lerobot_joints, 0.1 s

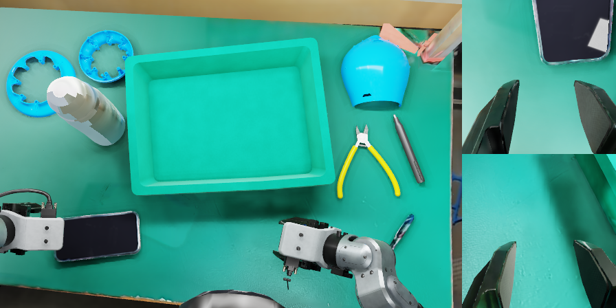R joints -12 -41 18 -51 0 54 60, 169 -52 78, 14 69 -71, 98 -19 0, 45. L joints 30 86 32 13 -2 -24 -71, 170 374 86, 13 -9 -99, -99 3 -13, 45. Camera 156 2 865, 20 5 -98, 5 -100 -4
{"right_j1.pos": -12.5, "right_j2.pos": -41.3, "right_j3.pos": 17.8, "right_j4.pos": -50.7, "right_j5.pos": 0.2, "right_j6.pos": 54.3, "right_j7.pos": 60.3, "right_grip.pos": 55, "left_j1.pos": 29.9, "left_j2.pos": 86.4, "left_j3.pos": 31.5, "left_j4.pos": 12.8, "left_j5.pos": -2.0, "left_j6.pos": -24.3, "left_j7.pos": -70.5, "left_grip.pos": 55}

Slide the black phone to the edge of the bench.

{"right_j1.pos": -16.5, "right_j2.pos": -40.7, "right_j3.pos": 23.4, "right_j4.pos": -49.7, "right_j5.pos": -1.4, "right_j6.pos": 56.5, "right_j7.pos": 59.5, "right_grip.pos": 54, "left_j1.pos": 27.5, "left_j2.pos": 90.1, "left_j3.pos": 26.9, "left_j4.pos": 17.0, "left_j5.pos": -1.0, "left_j6.pos": -28.6, "left_j7.pos": -69.5, "left_grip.pos": 55}
